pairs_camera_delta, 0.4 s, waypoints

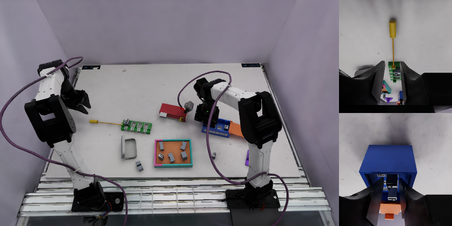R 203 52 976, 1 57 82, 26 -79 55, 28. L -386 -17 947, 2 56 83, 17 -82 55, 30. Camera 881, -2 -56 -83

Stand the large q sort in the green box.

R: position x=+1 y=-15 z=-22 rotation rx=+0.2 ry=+0.3 rz=+0.5 grip=-1 | L: position x=+1 y=+0 z=+1 rotation rx=+0.1 ry=+0.1 rz=+0.1 grip=+1
